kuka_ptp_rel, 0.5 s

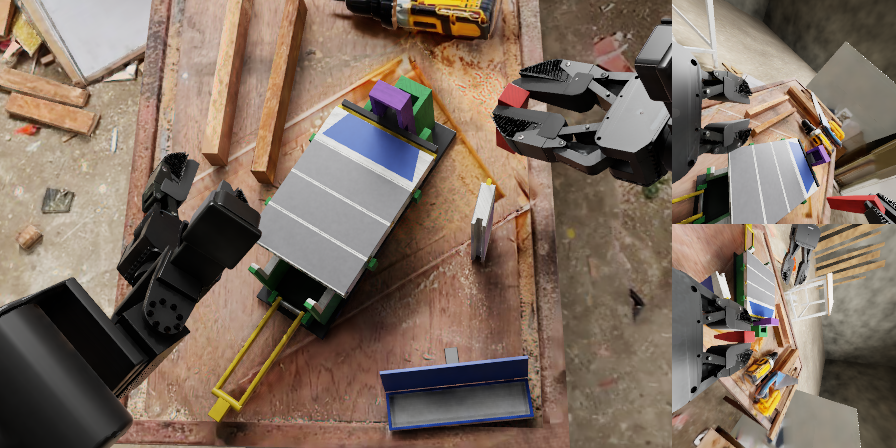R joints -13 -77 46 -114 -59 -2 1, 469 -218 164, 70 57 -42, 63 -77 0, 22. L joints -42 49 -64 -126 36 57 25, 509 105 146, 79 -25 -56, -59 -55 -59, 30. Camera 141 -52 849, 36 5 -93, -29 -94 -17

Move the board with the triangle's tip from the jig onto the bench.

R: GRIP(5.7)
L: PTP_REL {A1 -0.13, A2 8.40, A3 -14.53, A4 -4.09, A5 -23.55, A6 -12.04, A7 0.84}
L: GRIP(29.8)
